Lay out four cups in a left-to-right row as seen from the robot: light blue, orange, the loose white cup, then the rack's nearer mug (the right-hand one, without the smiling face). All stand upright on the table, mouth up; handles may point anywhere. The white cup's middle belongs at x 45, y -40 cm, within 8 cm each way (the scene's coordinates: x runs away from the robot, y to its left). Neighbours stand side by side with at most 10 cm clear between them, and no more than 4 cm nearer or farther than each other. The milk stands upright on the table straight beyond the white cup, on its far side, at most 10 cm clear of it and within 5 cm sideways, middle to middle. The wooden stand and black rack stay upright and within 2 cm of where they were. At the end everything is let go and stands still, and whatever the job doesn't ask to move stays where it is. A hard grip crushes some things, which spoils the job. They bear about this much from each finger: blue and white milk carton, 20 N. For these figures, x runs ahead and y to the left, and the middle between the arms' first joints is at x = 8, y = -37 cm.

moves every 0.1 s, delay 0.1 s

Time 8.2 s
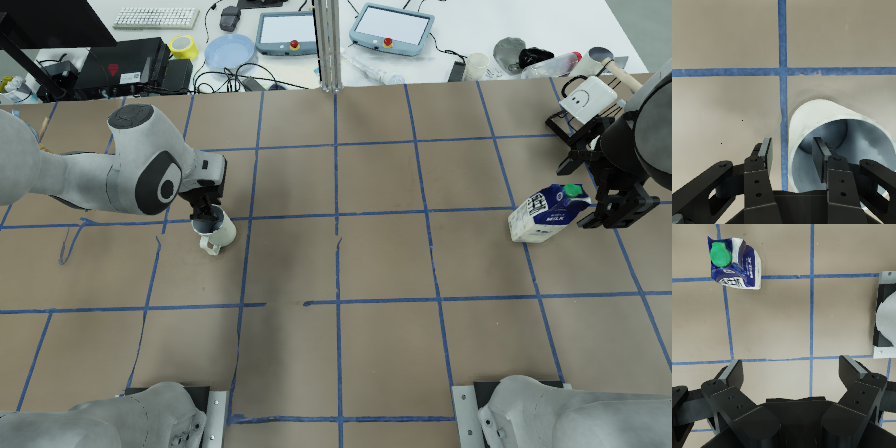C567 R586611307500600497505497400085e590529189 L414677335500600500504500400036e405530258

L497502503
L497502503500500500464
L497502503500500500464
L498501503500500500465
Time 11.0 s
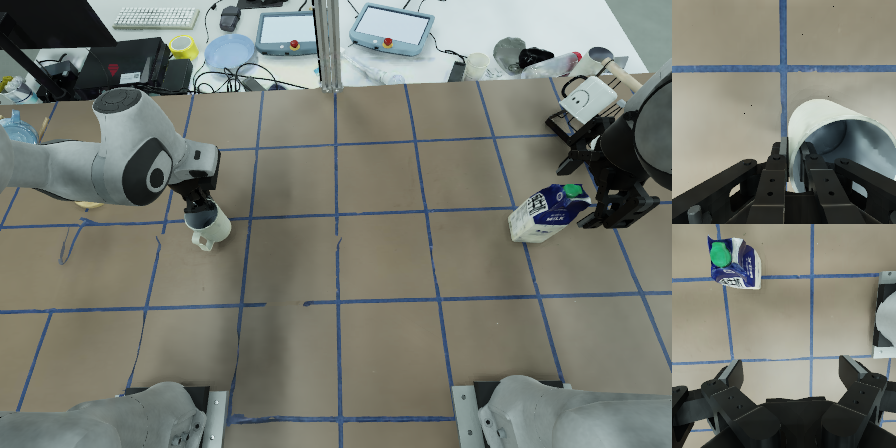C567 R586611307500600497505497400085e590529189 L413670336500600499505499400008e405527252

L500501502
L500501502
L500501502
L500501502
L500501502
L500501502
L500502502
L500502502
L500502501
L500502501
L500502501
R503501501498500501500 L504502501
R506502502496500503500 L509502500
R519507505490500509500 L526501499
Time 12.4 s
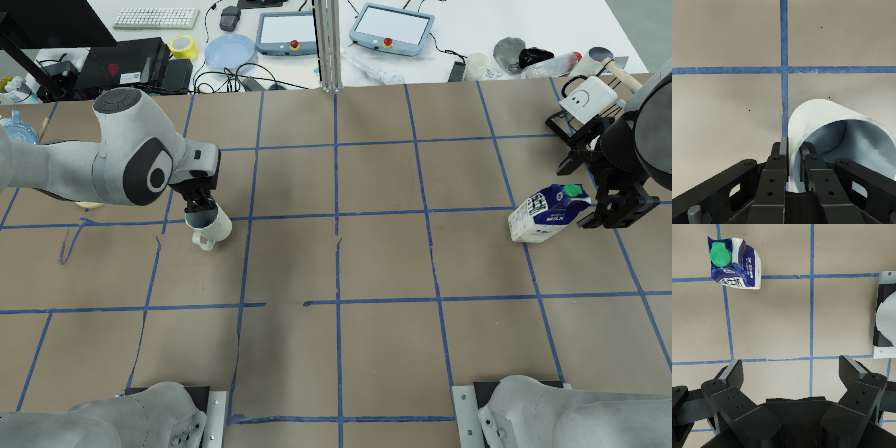C567 R586611307500600497505497400085e591529190 L414670336500600499505499400008e405527252

R531512509484500515500 L542500497
R552521516479500524500 L565499495
R567528523476501531500 L582497493500499501492
R581537529479502537500 L592495492
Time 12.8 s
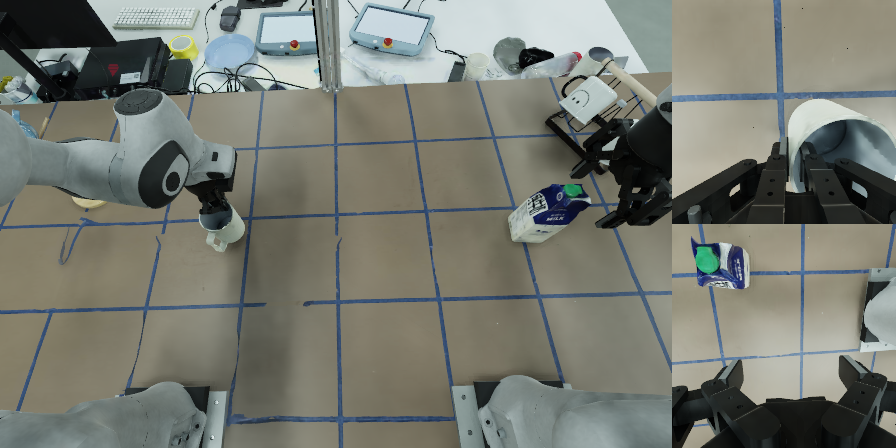C567 R593612306490599489505490401085e592526195 L422669335501600500503499400008e407527252

R589543532482503539500 L596493492
R590548534489504539500 L593493492
R589552535493505538500 L590493494499499503492
R580556536500506537500 L586495496499499504492
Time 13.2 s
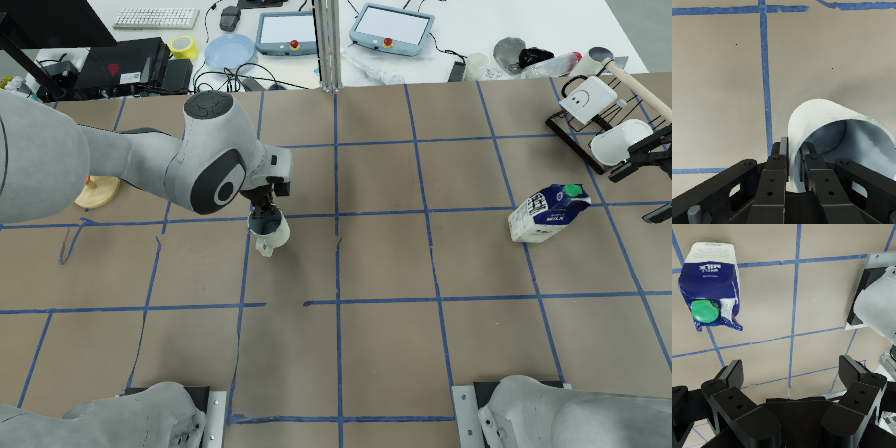C567 R620623313448582476508477403085e599523233 L456666330503600500503500400008e415528252

R574560537504507537500 L583498497499498504492
R556564535509507534500 L576504499500498504492
R542564533512508531500 L569509500500498504492
R518557529513507526500 L555516502500498503492
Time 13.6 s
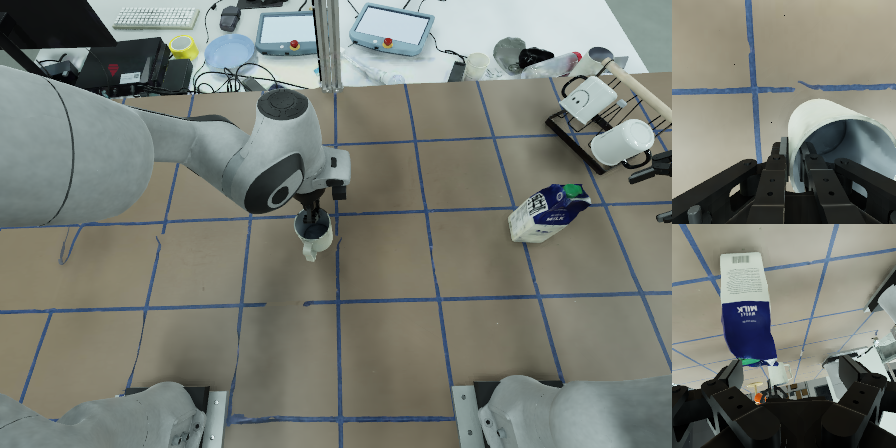C567 R640640322420559488504485401085e612537268 L483665327503600500502500400008e422531254

R501547526513506522500 L544521504500497503492
R489531520510504516500 L527525507500497504492
R484519516508503511500 L514526509501498504492
R486508512506501506500 L505521510501498504492
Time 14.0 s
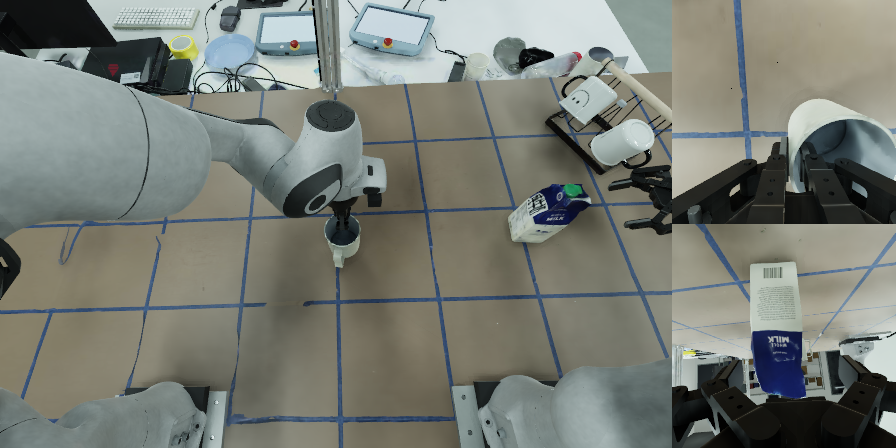C567 R641656327409542500498495400085e624552279 L497670325503600498503498400008e429536260

R489502508505501504500 L500515510502498503492
R494499505504501503500 L498507511503498503492
R497500502503501502500 L498502510503498503492
R497500501502501502500 L498499510503498503492
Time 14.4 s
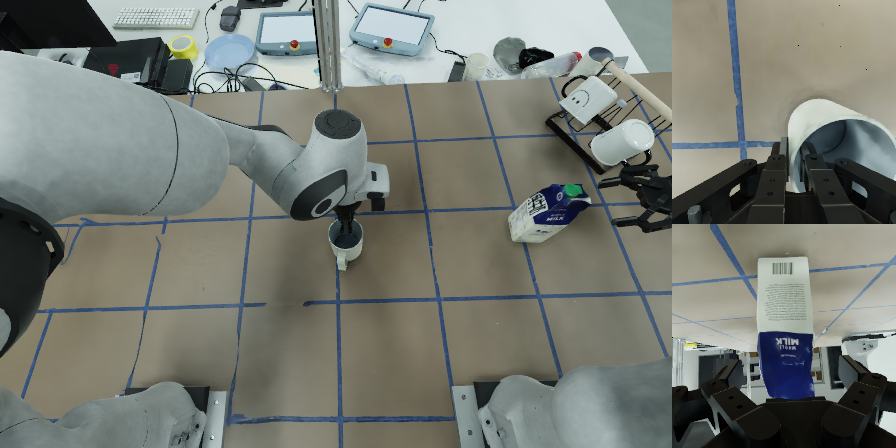C567 R638657330408539501498498400085e624554280 L498675325503600497503497400008e431539263

R497500501502501502500 L498499510503499503492
R497500501502501502500 L497499509503499503492
R497500501502501502500 L497500508503499503492
R498500500502501502500 L497500507503499503492
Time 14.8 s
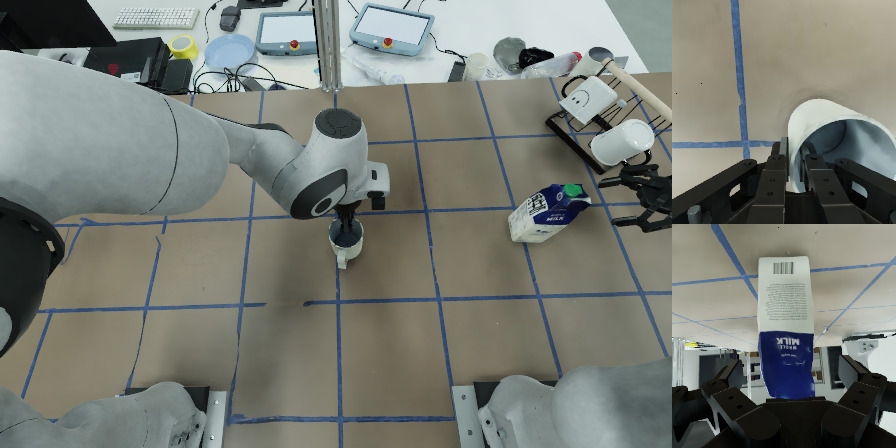C567 R638657330408539501498498400085e624554280 L498674326502600498504498400008e431539263

R498500499 L499501504
L500501502
hold
hold
